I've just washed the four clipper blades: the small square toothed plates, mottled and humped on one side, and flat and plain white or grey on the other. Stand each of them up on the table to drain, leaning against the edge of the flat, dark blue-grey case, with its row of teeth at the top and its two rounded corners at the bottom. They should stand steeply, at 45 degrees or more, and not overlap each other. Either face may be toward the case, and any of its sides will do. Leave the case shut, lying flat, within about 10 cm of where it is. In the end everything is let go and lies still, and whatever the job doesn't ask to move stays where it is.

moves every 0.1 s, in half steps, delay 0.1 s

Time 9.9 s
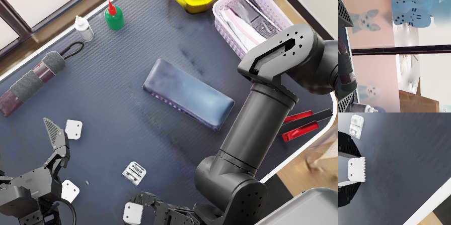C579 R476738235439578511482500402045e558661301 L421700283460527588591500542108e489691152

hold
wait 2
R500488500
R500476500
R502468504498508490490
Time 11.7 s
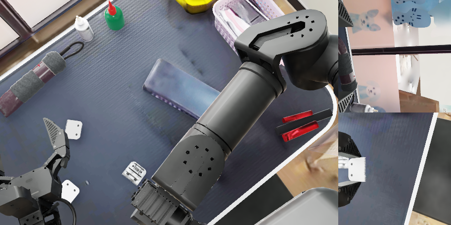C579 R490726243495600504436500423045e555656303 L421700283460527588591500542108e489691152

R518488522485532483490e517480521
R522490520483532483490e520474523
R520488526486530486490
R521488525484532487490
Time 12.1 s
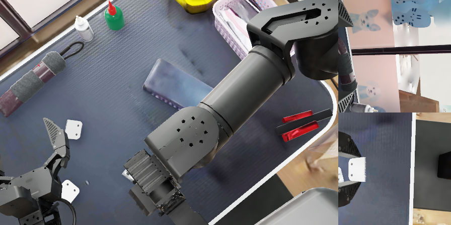C579 R495724247507599492420501439045e560653307 L421700283460527588591500542108e489691152

R522490520482534491490
R523492519482534491490e547484522
R525492517482534491490e545480523
R523490526483532492490
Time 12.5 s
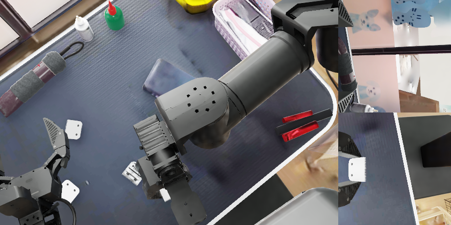C579 R500722250511597476408500460045e570653310 L421700283460527588591500542108e489691152

R522492523482534493490
R522494520483536496490
R523494519483534496490
R525492520481534498490
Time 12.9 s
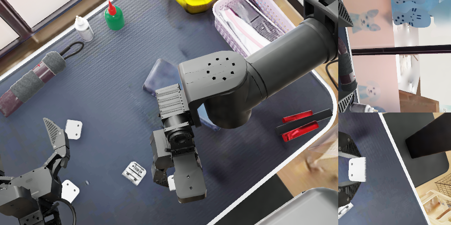C579 R504721255506592462401500484045e583652312 L421700283460527588591500542108e489691152

R524492522483536499490
R527494521483536499490
R525496520484536500490
R525496520484536500490
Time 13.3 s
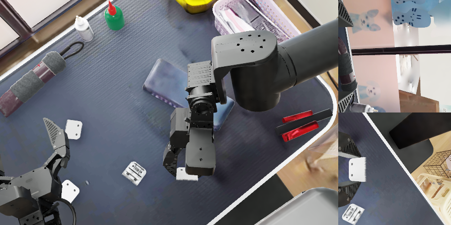C579 R509720259495586450400499510045e598651311 L421700283460527588591500542108e489691152

R525496520483536502490
R527496521485536503490
R528496523488536503490
R528496520488536503490
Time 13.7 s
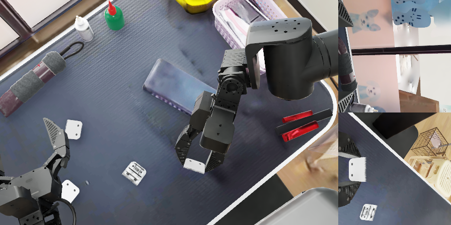C579 R513719263478580444407499536045e614647307 L421700283460527588591500542108e489691152

R528498520488536506490
R528498520488536506490
R529500521489536504490
R528500520491536505490
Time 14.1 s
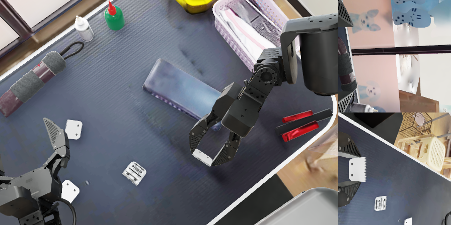C579 R518718267459574446420499560045e627640302 L421700283460527588591500542108e489691152

R529500518489536507490
R529500518491536508490
R531502519492536507490
R532504515491536505490
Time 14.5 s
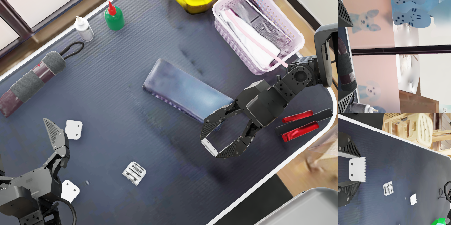C579 R522717272440567456439498579045e637631297 L421700283460527588591500542108e489691152

R530504517492536507490
R522504505496520502490
R520504503496516502490
R512500510496522505490
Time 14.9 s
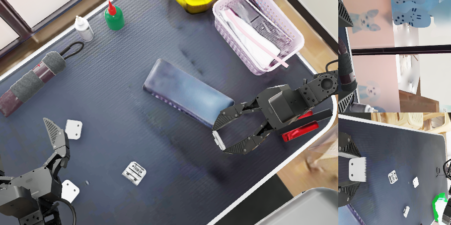C579 R525717275430563466455499590045e641624294 L421700283460527588591500542108e489691152

R520506511495522503490
R512502502497512503490
R510504503499510502490
R509502505499512502490
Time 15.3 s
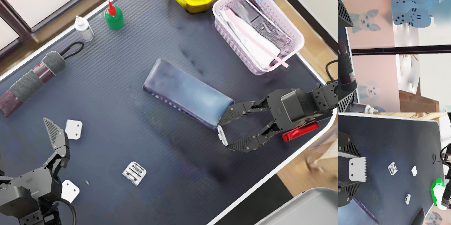C579 R528717278425560474467499594045e643621292 L421700283460527588591500542108e489691152

R512502504499514502490
R512502504497514503490
R510502503497514503490
R507504503499508502490
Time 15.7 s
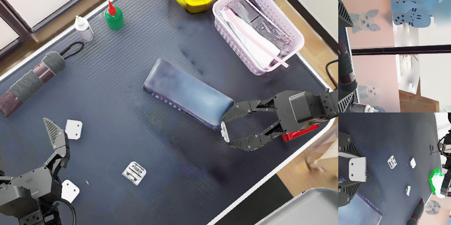C579 R530717280421558482477499597045e644620291 L421700283460527588591500542108e489691152

R503502497
hold
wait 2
R509500508499516504490
R518502519499532507490
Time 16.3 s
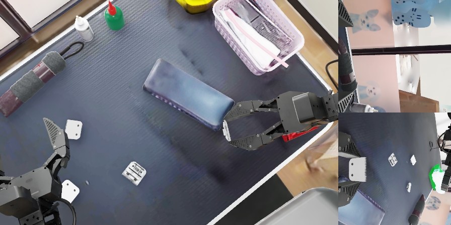C579 R530717281418556487483499599045e644620291 L421700283460527588591500542108e489691152

R527512517498536506490
R525512517498534506490
R515508507496520505490
R509508505497520503490
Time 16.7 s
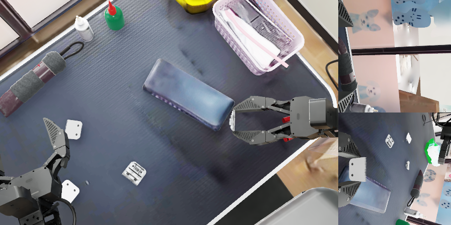C579 R534719285415553505506500600045e644622290 L421700283460527588591500542108e489691152

R508508512501526506490
R507508503499520504490
R506510502499520504490
R501506506501526506490
